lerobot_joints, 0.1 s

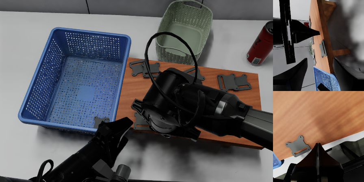R joints 56 101 -75 -12 67 89, 211 -44 143, 16 -9 -98, -45 -89 0, 0. L joints -71 85 -11 -43 -55 103, 190 46 149, 73 -61 -33, -28 18 -94, 57. Camera -2 11 691, 48 2 -88, 5 -100 0
{"right_j1.pos": 56.4, "right_j2.pos": 101.2, "right_j3.pos": -74.6, "right_j4.pos": -11.7, "right_j5.pos": 67.3, "right_j6.pos": 88.9, "right_grip.pos": 0, "left_j1.pos": -70.5, "left_j2.pos": 85.2, "left_j3.pos": -11.1, "left_j4.pos": -43.0, "left_j5.pos": -54.5, "left_j6.pos": 103.2, "left_grip.pos": 57}

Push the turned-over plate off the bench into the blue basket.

{"right_j1.pos": 55.8, "right_j2.pos": 102.4, "right_j3.pos": -73.9, "right_j4.pos": -10.1, "right_j5.pos": 64.4, "right_j6.pos": 88.9, "right_grip.pos": 0, "left_j1.pos": -70.0, "left_j2.pos": 77.7, "left_j3.pos": -6.2, "left_j4.pos": -40.1, "left_j5.pos": -51.0, "left_j6.pos": 104.1, "left_grip.pos": 58}
